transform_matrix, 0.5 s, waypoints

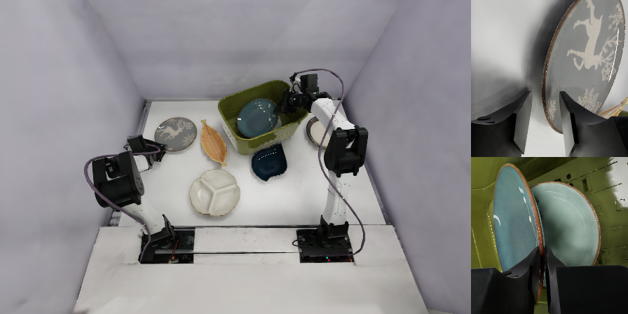R 559 -160 140, 58 52 -62, 19 -84 -52, 6. L 413 394 26, 76 9 -65, 63 -35 69, 33. Camera -107 43 854, 49 0 -87, -1 -100 0
right matrix: 0.789 0.190 0.584 0.559 -0.183 -0.835 0.518 -0.160 0.587 -0.516 -0.624 0.140; gripper: 0.006
left matrix: 0.170 0.632 0.756 0.413 0.931 -0.355 0.087 0.394 0.323 0.689 -0.649 0.026; gripper: 0.033

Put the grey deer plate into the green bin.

right matrix: 0.810 0.180 0.558 0.556 -0.175 -0.834 0.524 -0.166 0.559 -0.522 -0.644 0.117; gripper: 0.000
left matrix: 0.159 0.615 0.772 0.425 0.928 -0.359 0.095 0.394 0.336 0.702 -0.628 0.032; gripper: 0.027
